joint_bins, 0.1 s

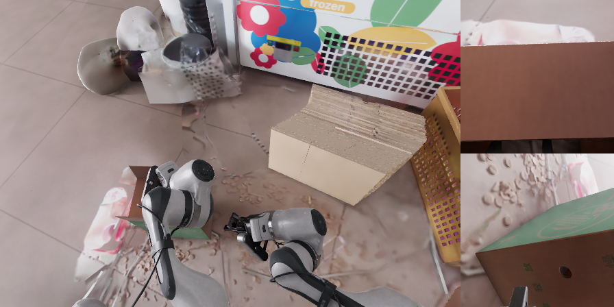R joints 73 -78 -101 -162 -53 144 -128, 365 -91 179, 7 79 -61, 39 54 74, 0. L joints 67 -76 -85 -129 -36 103 -80, 430 167 230, -2 64 -76, 100 0 -3, 35. Camera 154 -207 1097, 49 12 -87, 6 -99 -10

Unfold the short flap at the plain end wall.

128 128 128 128 128 128 128 0 128 128 131 129 130 126 128 99
